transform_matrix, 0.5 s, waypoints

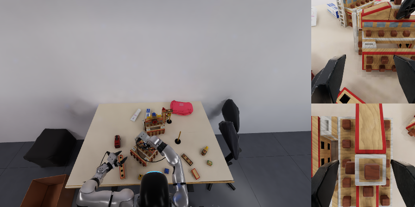R 355 74 135, 30 40 -87, 80 -59 1, 62. L 275 222 131, 76 -60 -26, -62 -79 0, 58. Camera -61 -8 1004, 70 1 -72, 2 -100 1
right matrix: 0.510 0.804 0.304 0.355 0.700 -0.594 0.396 0.074 0.499 0.011 -0.866 0.135; gripper: 0.062
left matrix: 0.205 -0.617 0.760 0.275 -0.156 -0.787 -0.597 0.222 0.966 0.004 -0.257 0.131; gripper: 0.058

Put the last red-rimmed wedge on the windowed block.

right matrix: 0.557 0.781 0.282 0.344 0.612 -0.616 0.497 0.054 0.561 -0.104 -0.821 0.203; gripper: 0.063
left matrix: 0.205 -0.617 0.760 0.275 -0.156 -0.787 -0.597 0.222 0.966 0.003 -0.257 0.131; gripper: 0.059
